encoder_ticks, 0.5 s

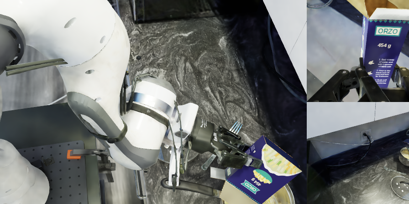R joints -7 7 11 -151 -145 121 128, 565 -70 209, 86 -44 -24, 25 79 -57, 40. Camera 286 -337 943, 9 52 -85, 98 -18 0
1965,2129,2168,333,403,3430,3508,40

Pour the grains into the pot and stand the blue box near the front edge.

1960,1902,2169,330,400,3809,2919,0
